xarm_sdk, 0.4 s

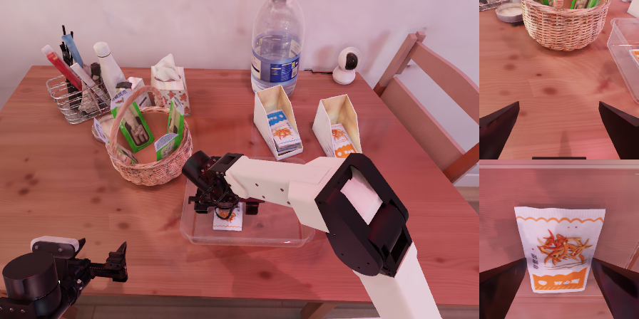R 338 17 15, 31 -2 -95, 6 100 -1, 69. L 216 271 91, 81 -14 -57, -13 -99 6, 88. Camera -20 0 696, 59 -2 -80, -3 -100 0
right.set_servo_cartesian([338.3, 17.4, 15.4, -179.5, 17.8, 176.8])
right.set_gripper_position(667)
left.set_servo_cartesian([216.2, 271.0, 91.3, 174.0, -55.3, -2.7])
left.set_gripper_position(850)

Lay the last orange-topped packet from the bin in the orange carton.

right.set_servo_cartesian([339.2, 5.6, 85.3, -180.0, 17.6, 176.7])
right.set_gripper_position(486)
left.set_servo_cartesian([216.2, 271.0, 91.4, 174.0, -55.3, -2.8])
